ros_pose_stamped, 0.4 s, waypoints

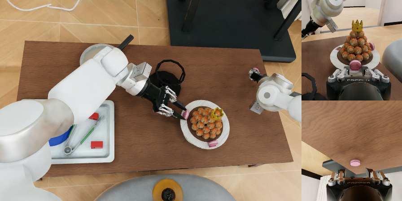R 626 -444 264, 66 -39 -64, 51 86 0, 51. L 438 -77 316, -34 -83 -44, -92 38 1, 32. Camera 158 198 1068, 39 -20 -90, -10 -98 18
right_pose: {position: {x: 0.6260, y: -0.4442, z: 0.2640}, orientation: {x: 0.240, y: 0.874, z: -0.114, w: 0.408}}
right_gripper: {position: 0.0514}
left_pose: {position: {x: 0.4376, y: -0.0772, z: 0.3163}, orientation: {x: 0.473, y: -0.705, z: 0.291, w: 0.440}}
left_gripper: {position: 0.0317}

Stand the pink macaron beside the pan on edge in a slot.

right_pose: {position: {x: 0.6260, y: -0.4442, z: 0.2640}, orientation: {x: 0.236, y: 0.875, z: -0.111, w: 0.408}}
right_gripper: {position: 0.0519}
left_pose: {position: {x: 0.4382, y: -0.0773, z: 0.3165}, orientation: {x: 0.475, y: -0.705, z: 0.291, w: 0.440}}
left_gripper: {position: 0.0443}
